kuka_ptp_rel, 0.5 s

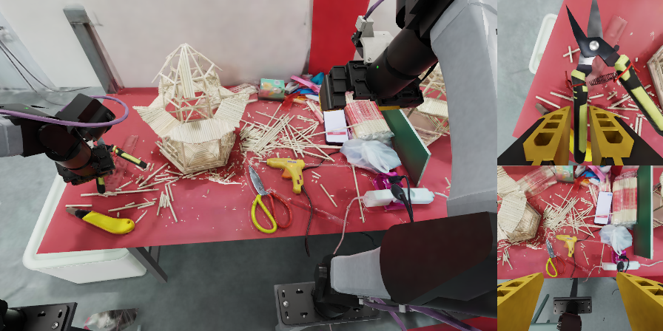R joints -13 77 97 -84 -5 -11, 269 -357 305, 45 -1 -89, -2 -100 1, 93. L joints -30 91 60 -44 -20 -50, 308 199 88, 38 18 -91, 39 -92 -2, 20. Camera -83 -118 589, 61 -8 -79, -9 -100 4

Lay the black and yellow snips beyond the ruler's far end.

L: PTP_REL {A1 11.05, A2 8.30, A3 7.57, A4 6.17, A5 9.20, A6 23.66}
L: GRIP(0.0)
